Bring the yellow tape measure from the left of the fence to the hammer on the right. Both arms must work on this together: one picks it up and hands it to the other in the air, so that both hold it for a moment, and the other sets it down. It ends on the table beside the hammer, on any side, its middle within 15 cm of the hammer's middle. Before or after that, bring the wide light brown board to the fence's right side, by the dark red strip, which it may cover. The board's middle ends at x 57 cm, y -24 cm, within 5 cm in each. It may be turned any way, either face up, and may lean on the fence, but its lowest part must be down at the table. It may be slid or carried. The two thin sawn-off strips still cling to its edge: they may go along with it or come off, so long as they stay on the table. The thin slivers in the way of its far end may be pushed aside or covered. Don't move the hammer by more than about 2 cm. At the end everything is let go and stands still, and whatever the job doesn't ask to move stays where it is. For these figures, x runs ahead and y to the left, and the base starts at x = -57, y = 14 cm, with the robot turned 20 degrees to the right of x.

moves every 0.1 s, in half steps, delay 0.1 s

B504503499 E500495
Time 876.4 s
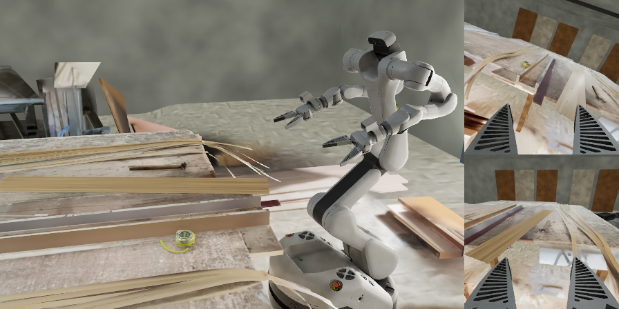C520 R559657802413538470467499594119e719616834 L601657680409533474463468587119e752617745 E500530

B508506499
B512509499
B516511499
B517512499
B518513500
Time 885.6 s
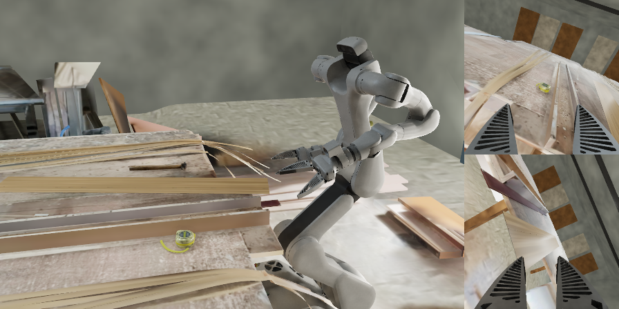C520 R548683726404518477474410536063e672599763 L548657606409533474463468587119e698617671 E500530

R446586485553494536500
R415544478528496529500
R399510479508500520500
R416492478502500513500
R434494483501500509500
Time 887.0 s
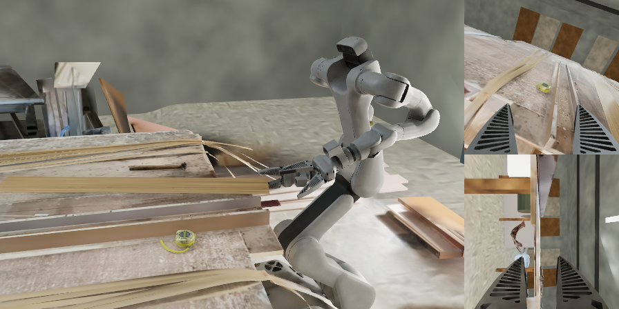C520 R530698718403498476502400502063e656630753 L548657606409533474463468587119e698617671 E500530

R500500500500500500460
R500500500500500500460
R500500500500500500481
R500498500499500502494
hold
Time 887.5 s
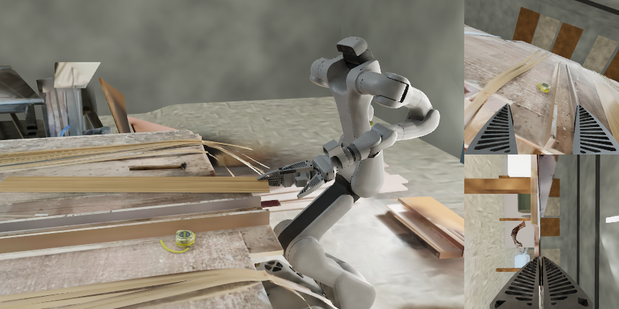C520 R530698719403498476502400501003e657630753 L548657606409533474463468587119e698617671 E500530

hold
hold
R495466496
R493432491499498504497
R474430467497492503497
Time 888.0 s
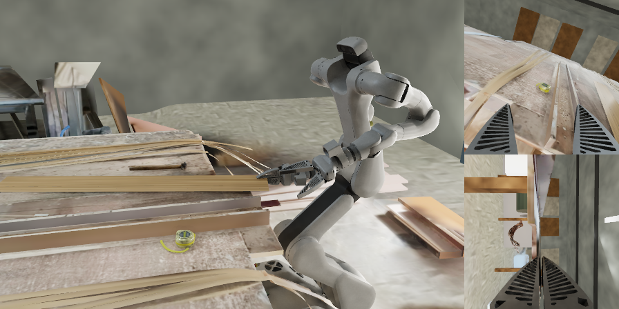C520 R529696719403497476502400501003e657629754 L548657606409533474463468587119e698617671 E500530

R455440443497488503497
R437454422497484503497
R426464411495482502497
R422470410496482501497
R422470410497482503497
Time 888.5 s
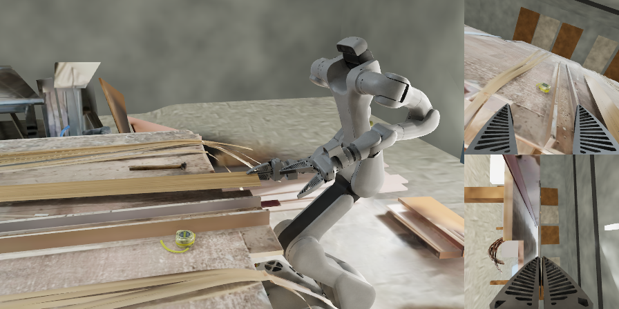C520 R515685705406498466501400503004e654632757 L548657606409533474463468587119e698617671 E500530

R425478413497484503497
R427486414496484501496
R442496430496486501496
R455496443496488501496
R478496467497494501496
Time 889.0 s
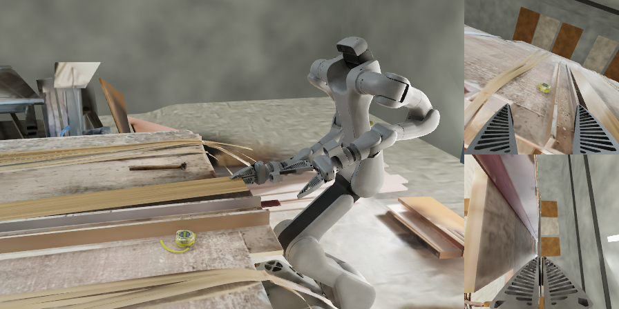C520 R498684688411498455500400504004e641643756 L548657606409533474463468587119e698617671 E500530

R494492481
R502494490
R503492492
R503492492
R502492494
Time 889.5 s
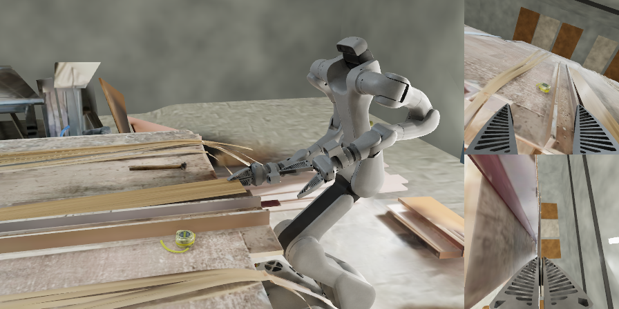C520 R496685685411498454500400504004e638646756 L548657606409533474463468587119e698617671 E500530

R501494496
R501496496
hold
hold
hold
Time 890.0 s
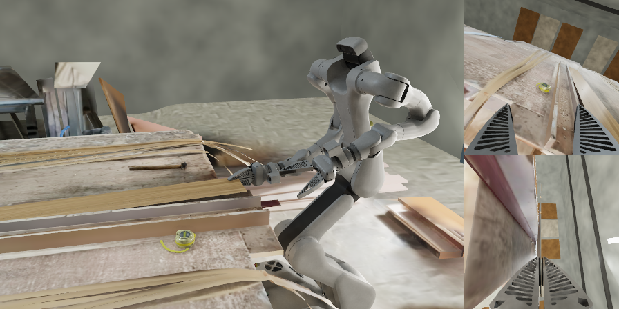C520 R497684684412497453501400505004e639645756 L548657606409533474463468587119e697619669 E500530

hold
R500510500507498486530 L471510492498508493492
R502522501516498474530 L440518485495514485492
R509532505522500468522 L399516478492522480500e377676351
R512540509524500464500 L376516472492528476500e317678306
R519536511524500464500 L361518467489532473500e302624254
